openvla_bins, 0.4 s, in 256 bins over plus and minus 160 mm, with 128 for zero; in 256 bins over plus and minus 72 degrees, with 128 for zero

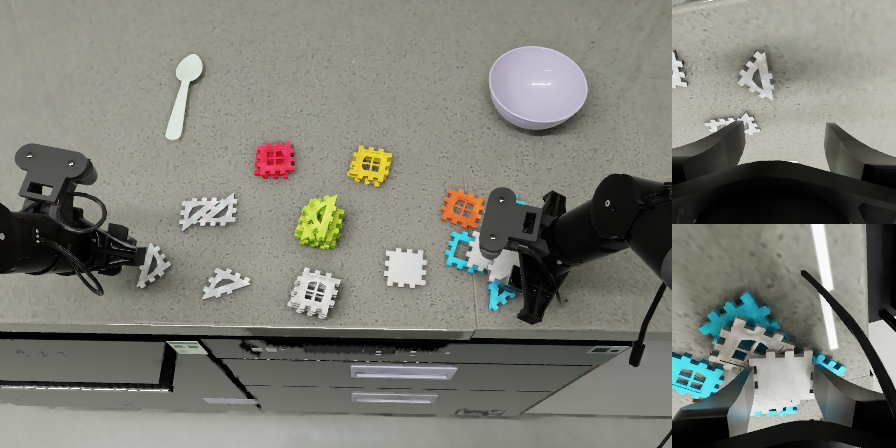R 225 52 735, -26 36 90, -33 84 -43, 47. L -280 23 696, 17 1 99, -97 -16 17, 62. Camera 715, -3 -45 -89

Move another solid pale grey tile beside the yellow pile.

129 119 109 128 128 128 7 128 128 128 128 128 128 186
